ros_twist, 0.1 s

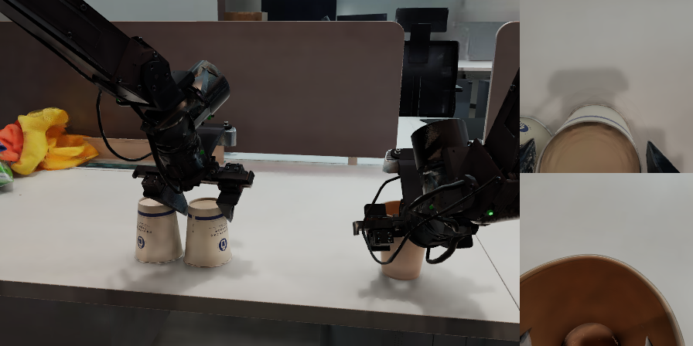R 381 -173 55, 82 20 -53, 23 -97 0, 64. L 381 106 73, 53 -11 -84, -18 -98 1, 67. Camera -325 -90 339, 95 16 -27, 16 -99 0

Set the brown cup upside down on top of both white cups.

right_twist: {linear: {x: -0.003, y: -0.001, z: 0.071}, angular: {x: 0.00, y: 0.00, z: 0.00}}
right_gripper: {position: 0.062}
left_twist: {linear: {x: -0.010, y: 0.008, z: 0.061}, angular: {x: 0.02, y: -0.02, z: 0.00}}
left_gripper: {position: 0.067}
